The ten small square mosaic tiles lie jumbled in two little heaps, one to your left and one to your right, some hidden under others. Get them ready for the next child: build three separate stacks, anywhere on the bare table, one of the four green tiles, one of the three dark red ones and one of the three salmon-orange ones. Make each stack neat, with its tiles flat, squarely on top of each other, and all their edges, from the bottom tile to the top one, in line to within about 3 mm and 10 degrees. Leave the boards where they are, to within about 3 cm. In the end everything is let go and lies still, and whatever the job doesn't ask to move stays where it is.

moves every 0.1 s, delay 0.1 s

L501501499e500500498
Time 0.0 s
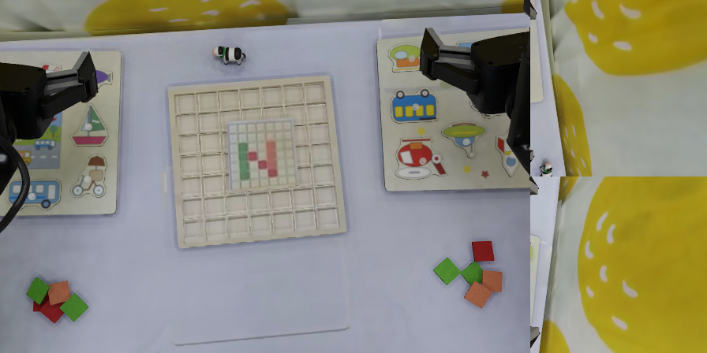C577 R554658326487558580598498518106e577654215 L439662320508561579600500490107e427655207

L503506497501499500500e501501492
L506512493501497500500e502501482
L509519486500495500500e503500475
L511523481500494499500e504499467
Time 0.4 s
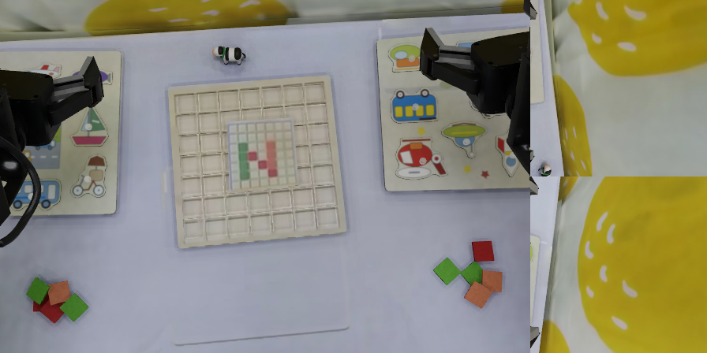C577 R554658326487558580598498518106e577654215 L439664319505560580600501493107e427656204

L512527475499492497500e505497461
L512530468498489496500e505494456
L510532460497486495500e505491453
L508535451494484493500e505487451
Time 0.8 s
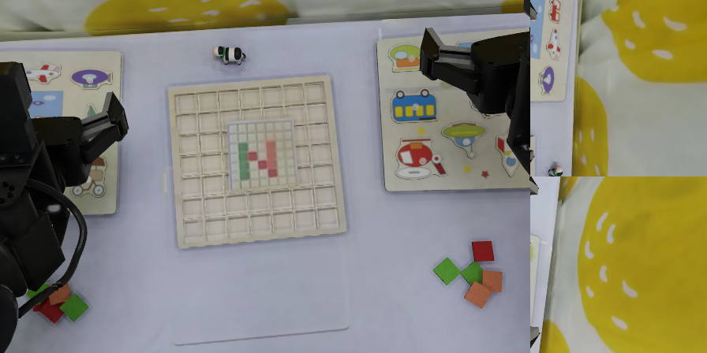C577 R554658326487558580598498518106e577654215 L443674308494559580599497510107e429654187

L504536444491482493500e506483451
L501536438489480493500e506480453
L500534433488479493500e505477455
L499533429486479494500e504475458
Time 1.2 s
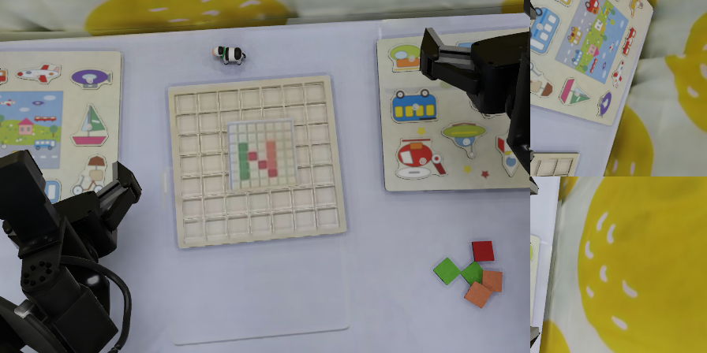C577 R554658326487558580598498518106e577654215 L442688286477569568591491540107e431647168

L499529429485480494500e504475464
L499524433485482495500e504477470
L500518441487485497500e503480476
L501512455490489498500e502484483
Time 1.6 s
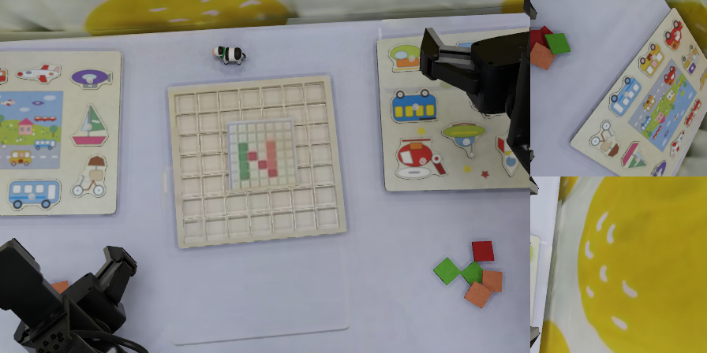C577 R554658326487558580598498518106e577654215 L440698258466583544575496566107e432638155

L502507473493494498500e501491490
L501503489497498499500e501496496
L501500498
hold
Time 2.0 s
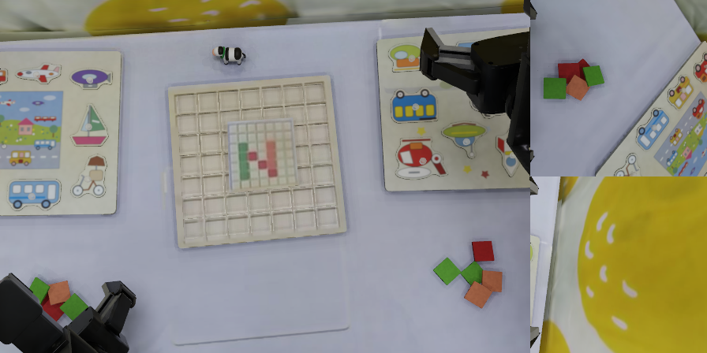C577 R554658326487558580598498518106e577654215 L441701249464587535570500572107e433634151

hold
hold
L498501502502500502460
L496502504504500504460
L496503505505500506460e489501504
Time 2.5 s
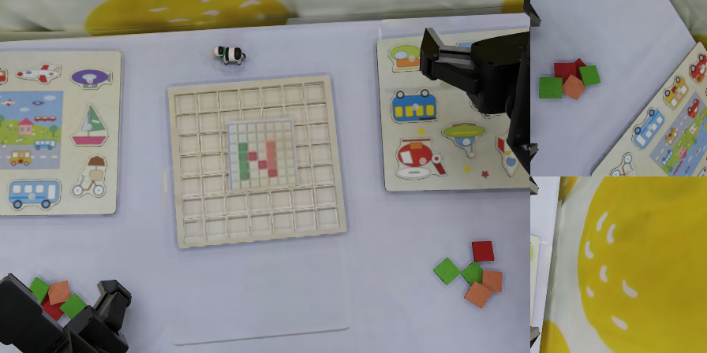C577 R554658326487558580598498518106e577654215 L440701250462585537570500572090e433635151

L495503507506500507460e487503506
L496506508506501507470
L496508507506501506482
L498511504504500504494
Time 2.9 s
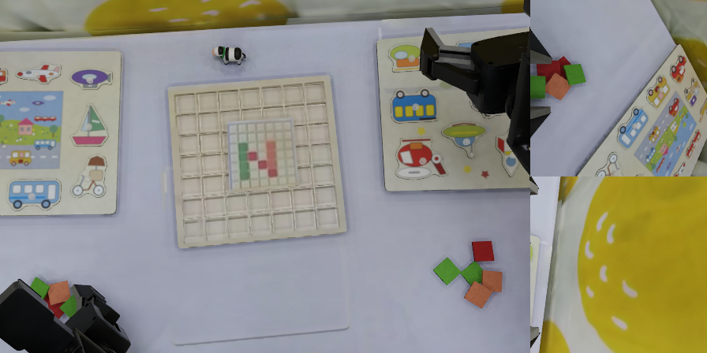C577 R554658326487558580598498518106e577654215 L437702252454577544569500572040e430635153

L499513502e491506509
L500512501e487505510
L500509502
L501506500
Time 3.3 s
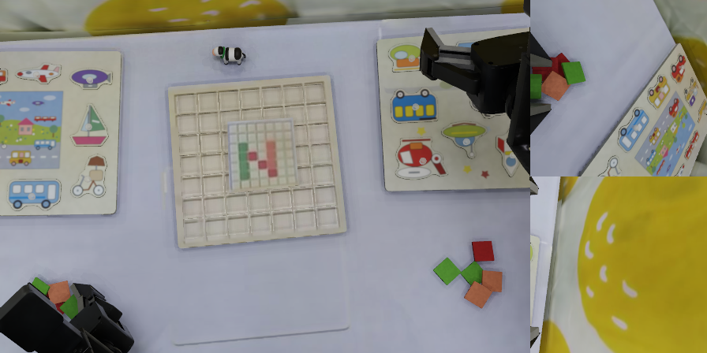C577 R554658326487558580598498518106e577654215 L437706253452574546569500572036e428637155

L500504501
L500502501500501501481
L501501501500500500481e492501504
L501501500500500500488e492501504
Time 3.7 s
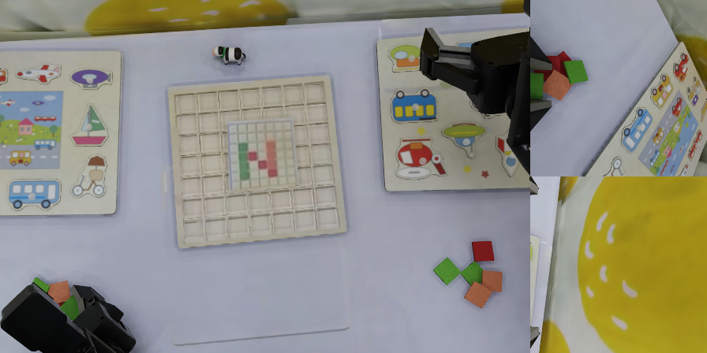C577 R554658326487558580598498518106e577654215 L437708253451574546570501572030e428638155

L500501501500501500494
L500496500500500500494
L500491500500500500494
L500485500500501500504
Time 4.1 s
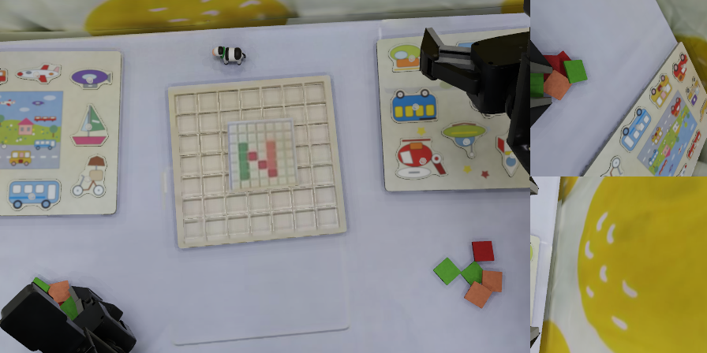C577 R554658326487558580598498518106e577654215 L437706254451574546569501572024e426638156

L500483499
L499490499
L500498499
hold
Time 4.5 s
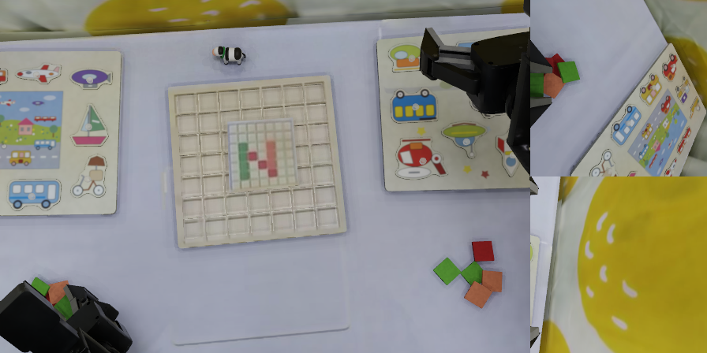C577 R554658326487558580598498518106e577654215 L437701254452574547570500572024e424636156

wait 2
L501499502500501500500e500500500
L505497510502506501500e500501501
L511492520504512501500e499502503
L516488527505516501500e498503505
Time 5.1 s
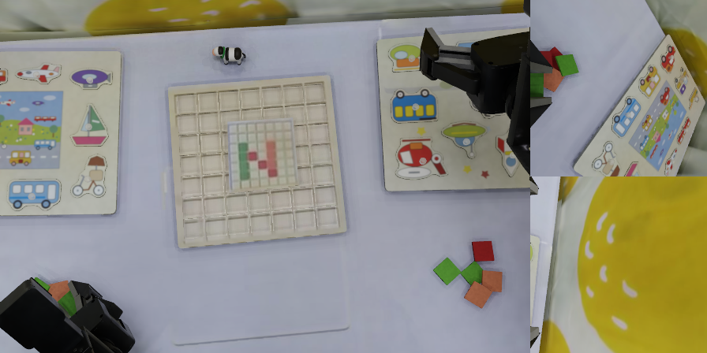C577 R554658326487558580598498518106e577654215 L439701256455573551575500567024e424637156

L521485531506520502500e497504506
L525485531505524502500e497505507
L528486528504526503500e496505508
L527487524503527504500e496506509
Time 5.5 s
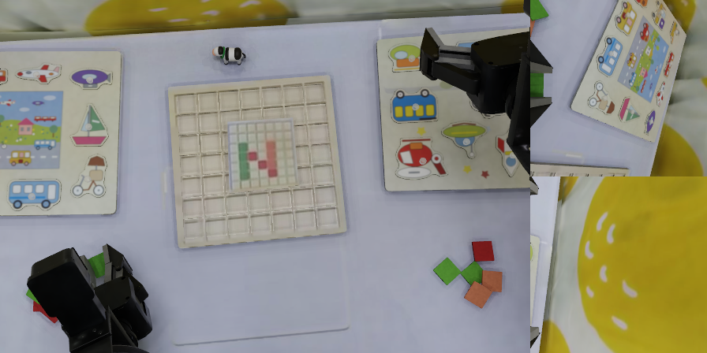C577 R554658326487558580598498518106e577654215 L448697266470569566590498543024e423638158

L528490518500527504500e496506509
L523492511498526504500e496506510
L519495505497524504500e495505509
L513499499495521504500e496504509
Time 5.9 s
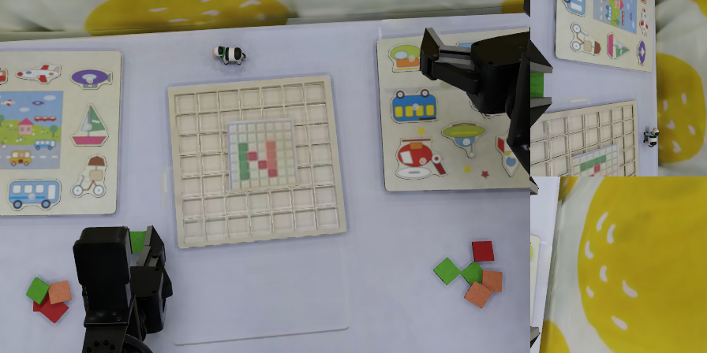C577 R554658326487558580598498518106e577654215 L461693273498569572600504499024e422640162

L508501495494518504500e496504509
L502501493493515504500e496504508
L500501491493512503500e497504507
L497500493495509503500e498503505
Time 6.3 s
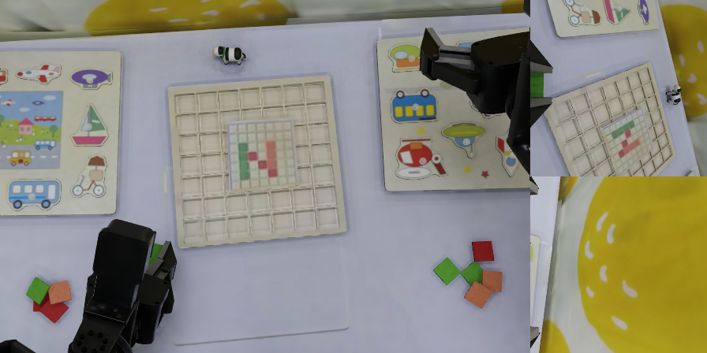C577 R554658326487558580598498518106e577654215 L465695269512576564596507474024e420642164

L497500493496506502500e498502504
L498499496497503501500e498501503
Le499501503
L500499502
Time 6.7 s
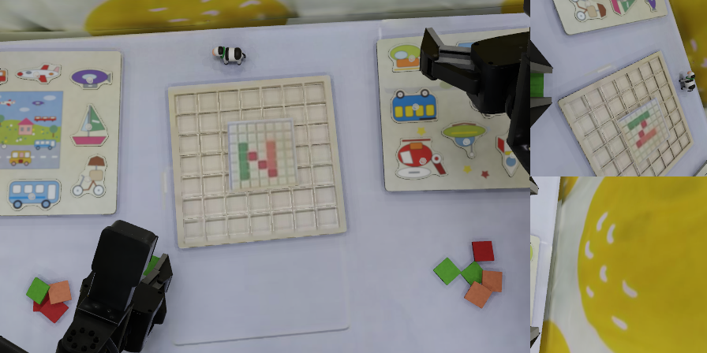C577 R554658326487558580598498518106e577654215 L464695266515581557593507465024e420642166

hold
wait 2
L500500502e499500501
L503500503501502499500e499501502
L506500506502504498500e499501502
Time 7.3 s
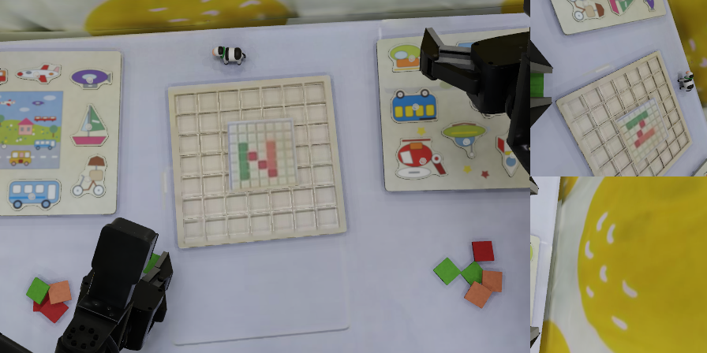C577 R554658326487558580598498518106e577654215 L464695267516581557593507464024e420643167

L510500508502506497500e500503504
L513500510502507497500e500504507
L516499511503509497500e500505508
L519499511504511496500e499505509
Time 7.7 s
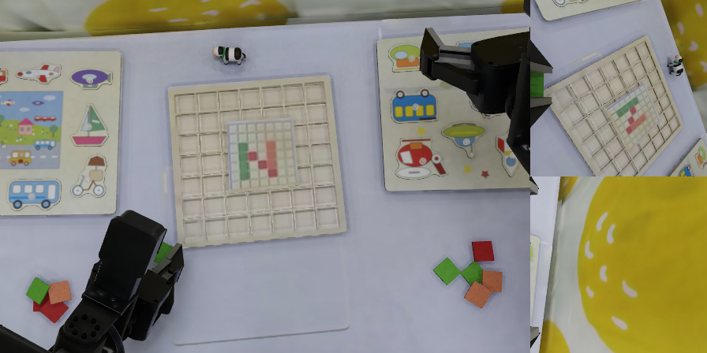C577 R554658326487558580598498518106e577654215 L469695270525578557589504455024e419644169

L521499510503513496500e499505510
L522499508503515498500e500506512
L524498507503517498500e500506512
L525500502502518499500e499506512
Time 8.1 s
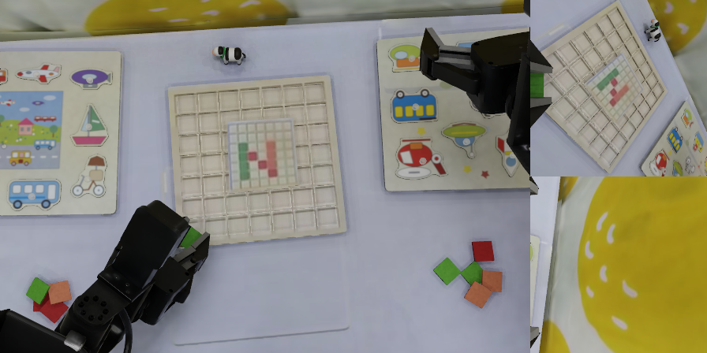C577 R554658326487558580598498518106e577654215 L477694274538574555580503441024e419646172

L522501500502519500500e499505513
L522502495501521501500e499505512
L519504492500520503500e499505513
L517505489499520504500e499504513
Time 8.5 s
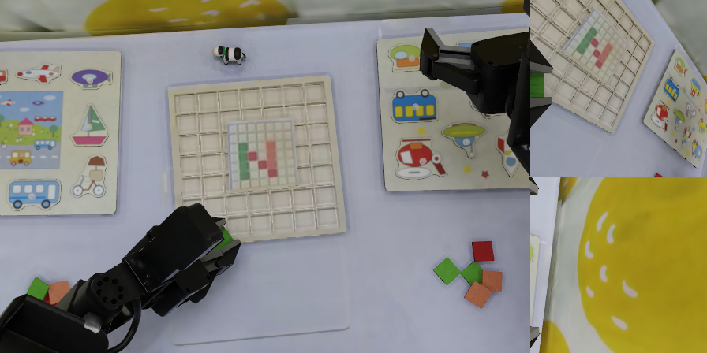C577 R554658326487558580598498518106e577654215 L487695272554574541557504418024e419648178

L513507487499521505500e499504512
L509508485498520505500e499503511
L505509484497518506500e499503511
L502509485497516507500e499503511
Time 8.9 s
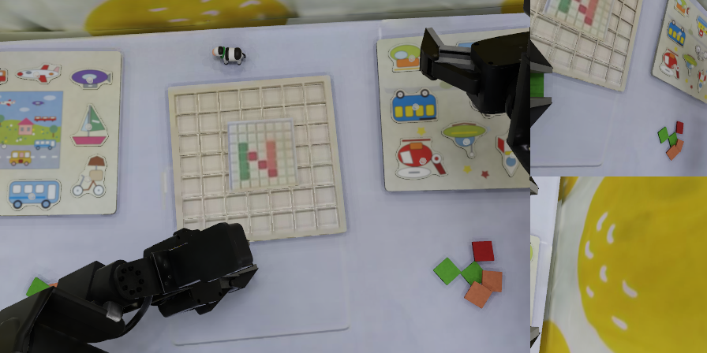C577 R554658326487558580598498518106e577654215 L492698266558579521530504405024e419650183

L500508486497515507500e500503510
L499507488497513507500e500502508
L498506490498510506500e500502507
L498504493498507504500e499501504
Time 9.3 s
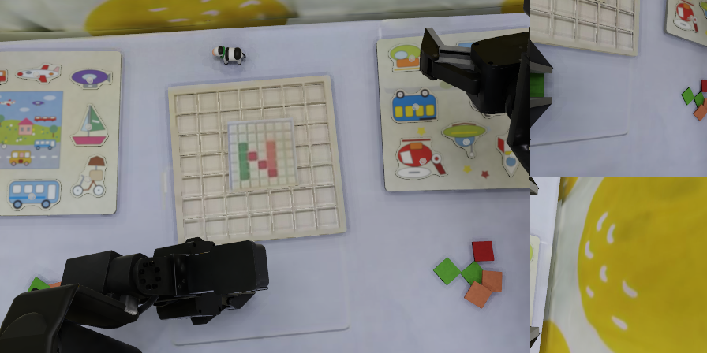C577 R554658326487558580598498518106e577654215 L492701260552585506509501400024e419651186

L498503496499504502500e499500502
Le499500501
hold
hold
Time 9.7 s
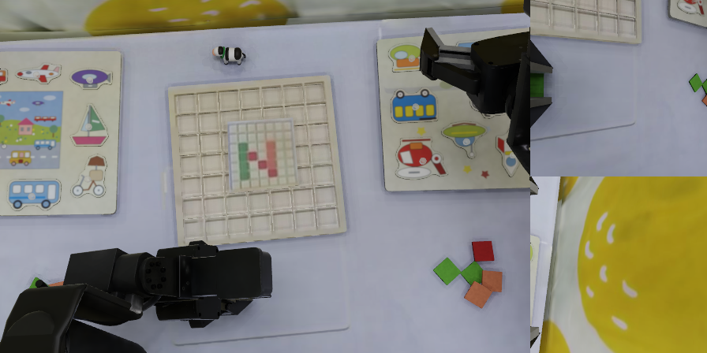C577 R554658326487558580598498518106e577654215 L491702258550586502504500400024e419651187

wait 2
L509501500
L518503501
L521506501500499500500
L519508501
L513509500
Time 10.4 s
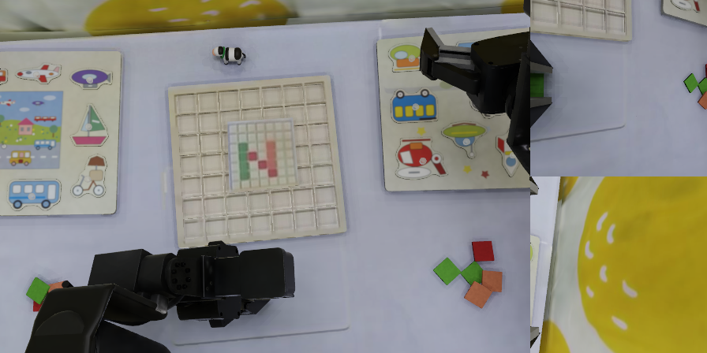C577 R554658326487558580598498518106e577654215 L497704258550587503505500400024e423653189

L506509501
L502507501
L501504501
hold
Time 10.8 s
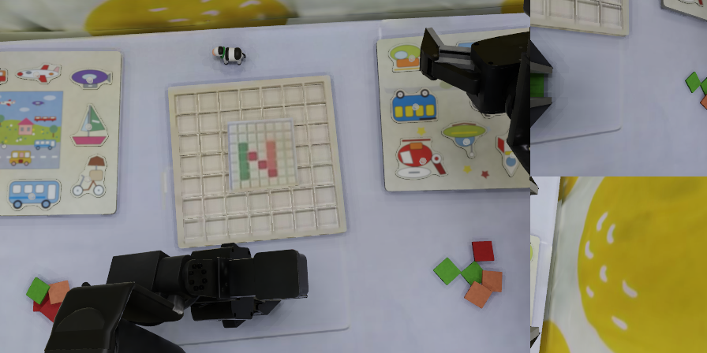C577 R554658326487558580598498518106e577654215 L500707258550587502505500400024e425653189

hold
hold
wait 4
L500500500500499500514
L500500500500500500512
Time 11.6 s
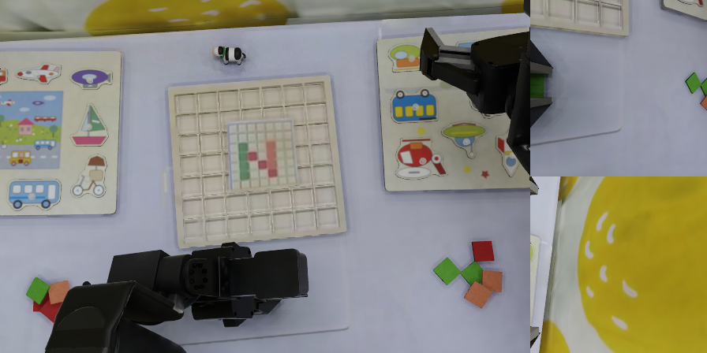C577 R554658326487558580598498518106e577654215 L500708259550587503505500400025e425654189

L500497499500500500509
L500493499
L497488499500499500500
L494484498500498500500
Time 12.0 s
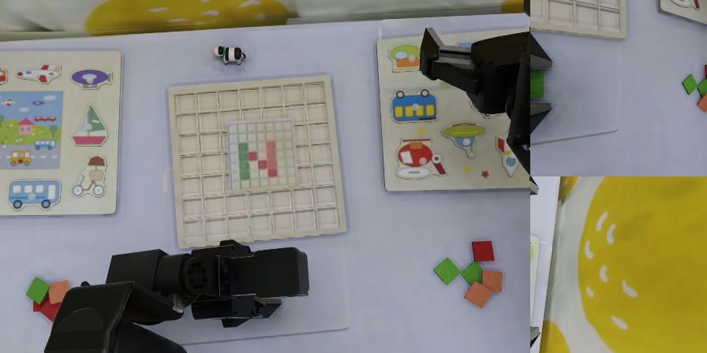C577 R554658326487558580598498518106e577654215 L500706259550586503506500400035e425653188

L479486497500492500500
L466489496499487500500
L449495494499481500500
L438497494500477500500
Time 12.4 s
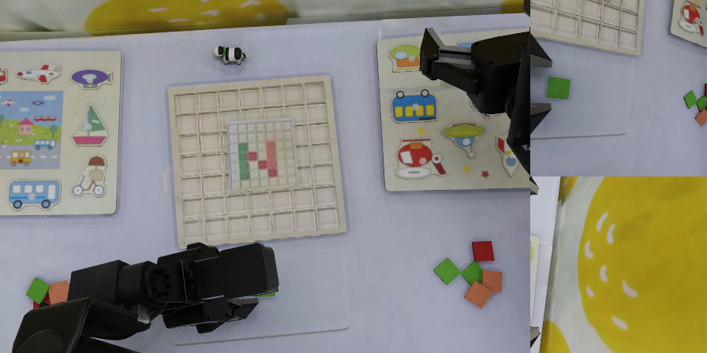C577 R554658326487558580598498518106e577654215 L492701259550586508516500401035e422651184

L431501490498475501500
L431501491498475501500
L432501491499474501500
L432501492499474501500
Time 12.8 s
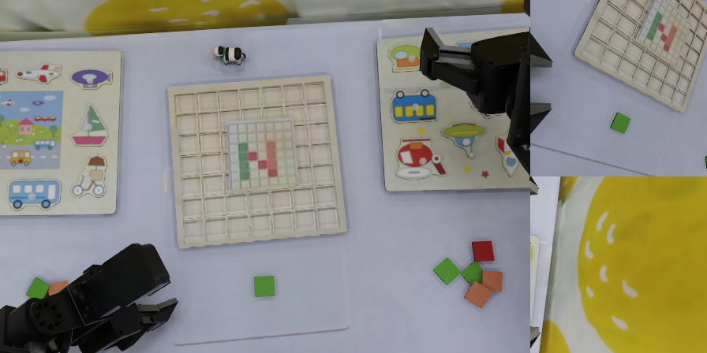C577 R554658326487558580598498518106e577654215 L463700257543586527553500415035e420641164

L431502491499475501500
L430501492500475501500e513485478
L440501492499478501500e507489486
L449501493498482502500
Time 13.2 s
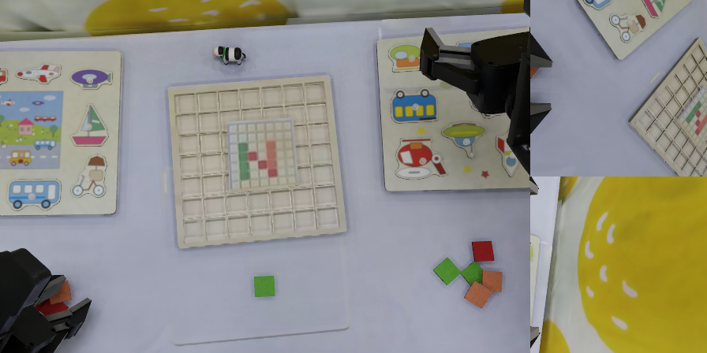C577 R554658326487558580598498518106e577654215 L437700255532586541579500439035e426634152

L468501496499489501500
L480501497500493500500
L491500498500497500500e493495498
L497500499e490495499
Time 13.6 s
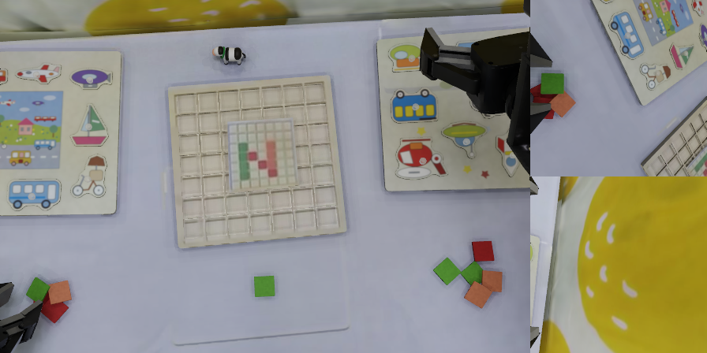C577 R554658326487558580598498518106e577654215 L425700254525586544587500451035e429633151

hold
hold
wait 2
L502501501500500496500
L502502503500500492500
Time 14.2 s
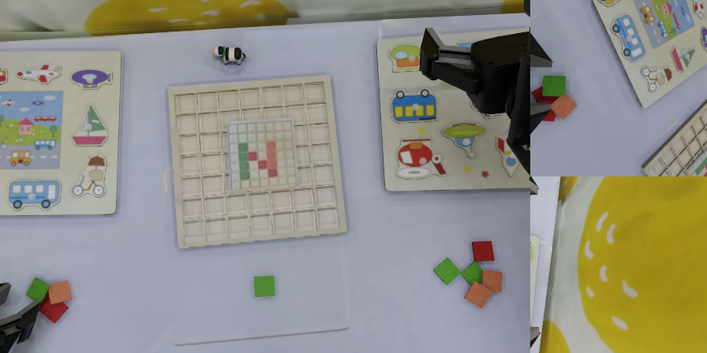C577 R554658326487558580598498518106e577654215 L425700254525586544588499452035e426632151

L501502508500500489500
L501501510500500486500e486506512
L500504511501500487500e484505511
L497508508501500490500
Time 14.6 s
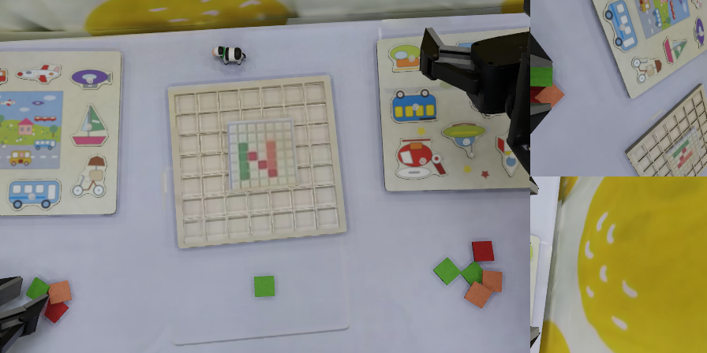C577 R554658326487558580598498518106e577654215 L427701256541580543586482451035e424635154

L500510505500500492500
L499512504500500496500
L499511503
L500509501e491498502
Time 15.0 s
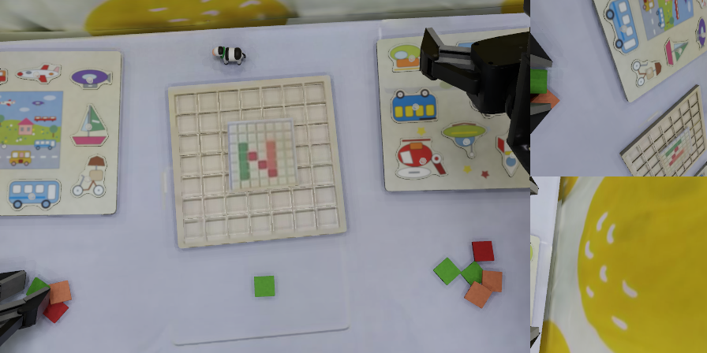C577 R554658326487558580598498518106e577654215 L427705258548576544583475451035e422637157

L500505501e489496501
L500503499
L501502499500500500482
L500502499500500500482
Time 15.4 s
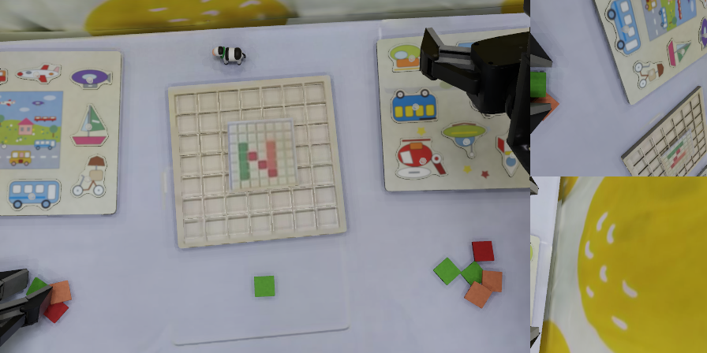C577 R554658326487558580598498518106e577654215 L427707259549576544583475451035e420636158

L501502499499500499488
L500502499499500499494e495498500
L500502499500500500494e496497500
L500502498500500500494
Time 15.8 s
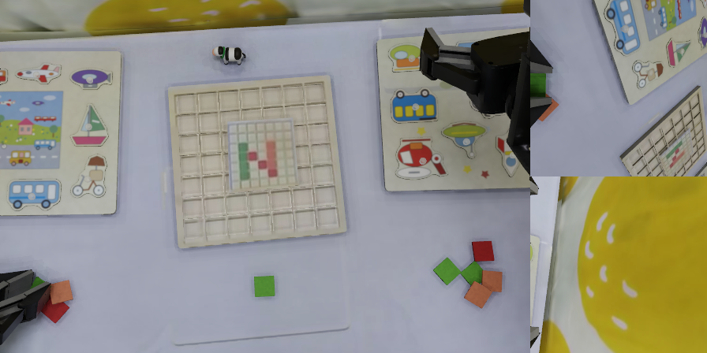C577 R554658326487558580598498518106e577654215 L427707259549575544583474451024e419636158

L500502498499500500504
L500502498
L500502498
L500502498
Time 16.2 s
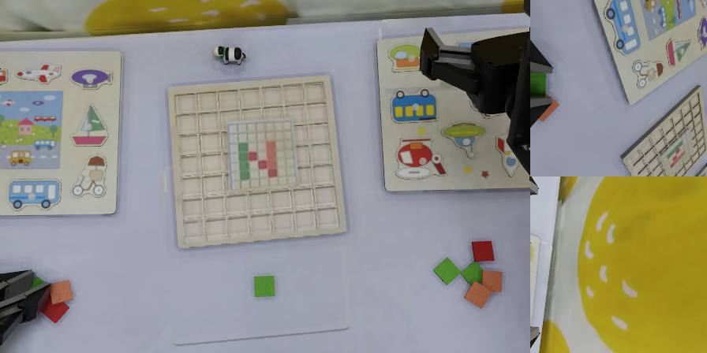C577 R554658326487558580598498518106e577654215 L427707259549575544583475451024e418635158

L500502498
L500502498
L500502498
L500501499
L500501499
L500499499
L500497498
L502492499500501500500
L505487501501502501500
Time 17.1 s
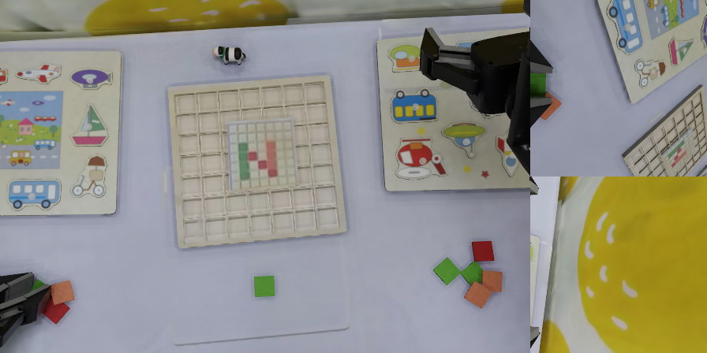C577 R554658326487558580598498518106e577654215 L427706258549576543583474451024e418635158

L520486503503510503500
L534488503504516505500
L554492503505524506500
L566495502505529507500
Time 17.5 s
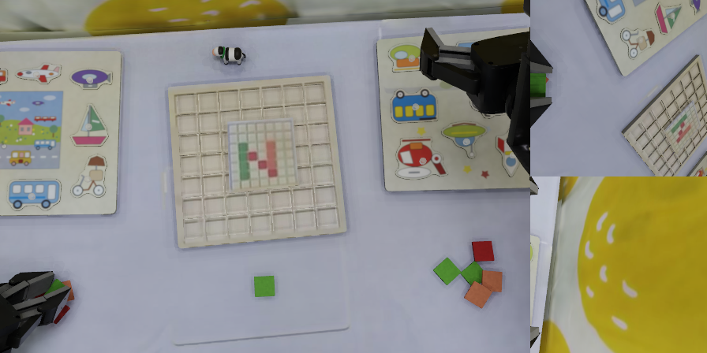C577 R554658326487558580598498518106e577654215 L437703258551578536575480437024e414634159

L572495503506531506500
L572495503506531506500
L572495503506531506500
L572494503506532506500
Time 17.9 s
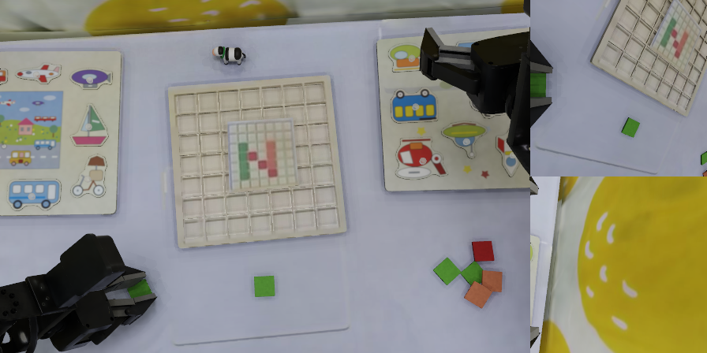C577 R554658326487558580598498518106e577654215 L464703257554582518543491410024e404637173

L562495504505527505500
L552496505505522504500
L535496504504515503500
L523496503502510501500
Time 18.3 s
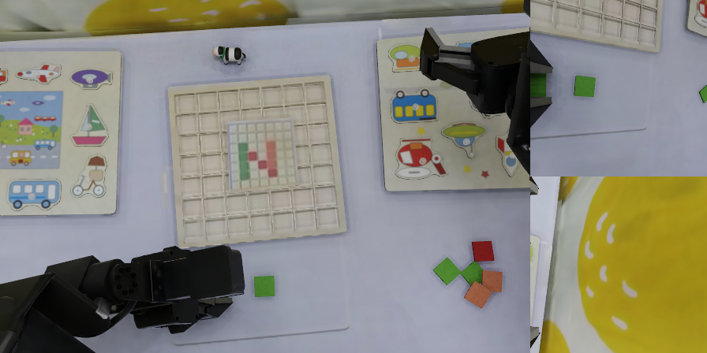C577 R554658326487558580598498518106e577654215 L486703257550586504510498401024e404645194

L510497503501504500500
L504497504
L502497503
L502497503
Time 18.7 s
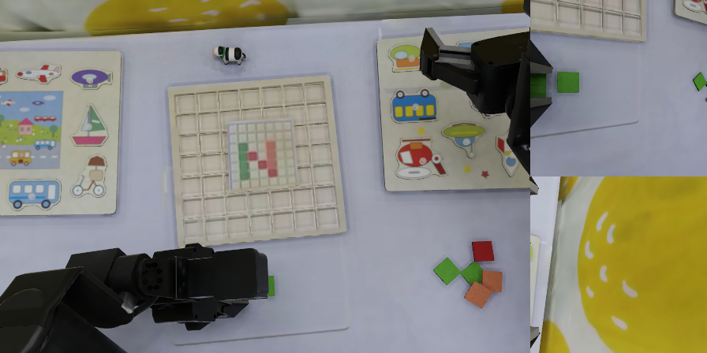C577 R554658326487558580598498518106e577654215 L490703257550587501505499400024e406646199

L502497503
L502497503
L502497503
L501497503
L501498502
L501498501
L501498501
L501498501
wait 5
L509501501
L518503502
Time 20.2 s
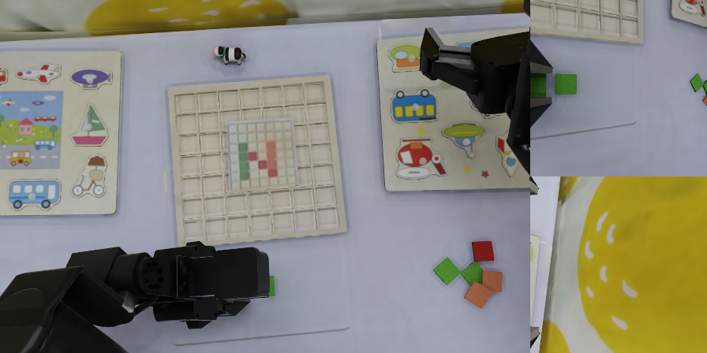C577 R554658326487558580598498518106e577654215 L491702258550587502505500400024e406647199

L521507500500499500500
L519510500
L512510499
L505510500
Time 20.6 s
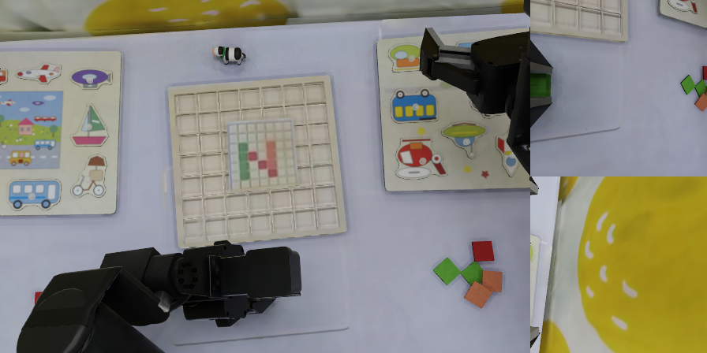C577 R554658326487558580598498518106e577654215 L499704259550586503506500400024e412650201

L501507500
L500504499
L500503499
L500503499
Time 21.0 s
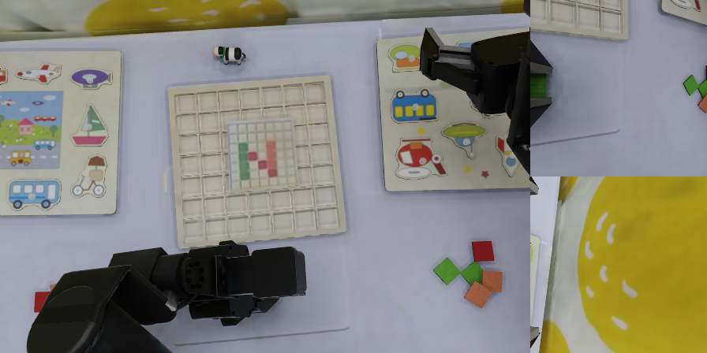C577 R554658326487558580598498518106e577654215 L499706259550587503505501400024e414651201

L500502499
L500502499
L500502499
hold
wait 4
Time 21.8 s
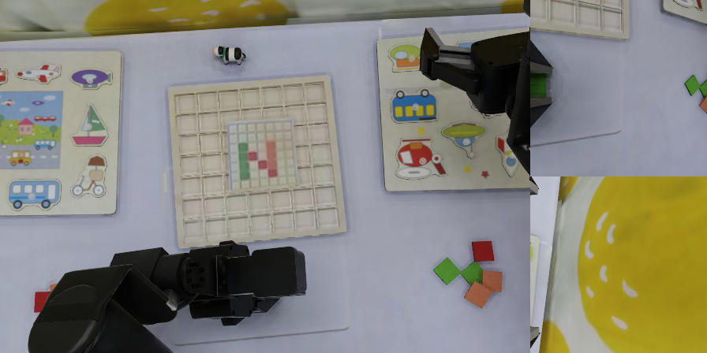C577 R554658326487558580598498518106e577654215 L500707259550587503506500400024e414651201

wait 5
L500499500500500500514
L500499500500500500512
L500499500500500500509
hold
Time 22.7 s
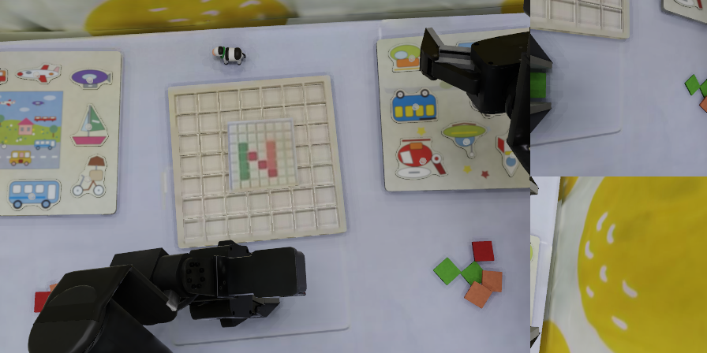C577 R554658326487558580598498518106e577654215 L500707259550587503506500400034e414651201

L500494500
L500490500
L500485501
L499483501
